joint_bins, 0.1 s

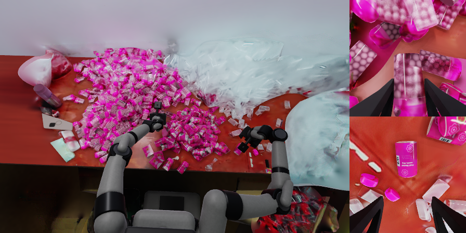R joints -21 64 -7 -83 -30 -59 -82, 430 -427 120, 0 0 -100, 65 76 0, 60. L joints -64 7 -96 -42 115 6 13, 606 81 53, 64 -14 -75, -11 -99 10, 36. Camera 68 -37 1138, 44 2 -90, 4 -100 -1

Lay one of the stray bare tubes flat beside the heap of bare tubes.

128 128 128 128 128 128 128 171 125 130 128 124 130 129 129 77
